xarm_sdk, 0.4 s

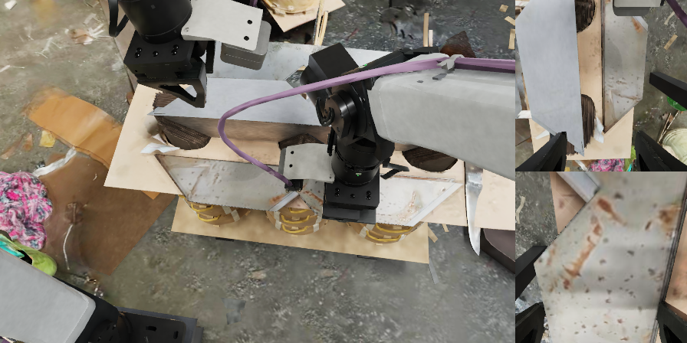R 245 -67 21, -3 -1 -100, 100 0 -3, 75. L 296 126 200, -4 -17 -99, -100 0 4, 45. Camera 48 -4 542, 38 13 -92, 14 -99 -8
right.set_servo_cartesian([245.2, -67.1, 21.0, -178.3, 0.5, 90.3])
right.set_gripper_position(711)
left.set_servo_cartesian([296.3, 126.0, 200.1, 177.8, -9.6, -89.4])
left.set_gripper_position(428)

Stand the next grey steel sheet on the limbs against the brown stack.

right.set_servo_cartesian([247.8, -69.3, 33.8, -179.3, 0.5, 91.0])
right.set_gripper_position(635)
left.set_servo_cartesian([296.3, 126.0, 200.0, 177.9, -9.6, -89.4])
left.set_gripper_position(440)
